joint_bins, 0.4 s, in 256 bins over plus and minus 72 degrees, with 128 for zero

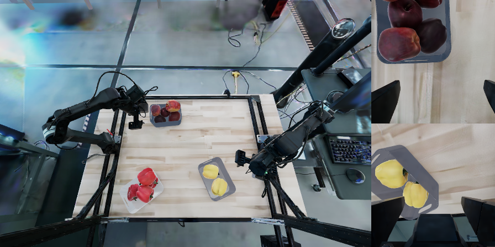R joints 35 68 61 -66 0 -37, -140 -266 179, -17 25 -95, -31 -93 -18, 78. L joints 34 71 62 -65 -1 32, 143 254 177, 16 -23 -96, -99 -7 -15, 80. Camera -254 15 932, 42 0 -91, 0 -100 -1

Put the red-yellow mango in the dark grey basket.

128 128 128 128 128 128 248 128 125 127 126 128 128 255
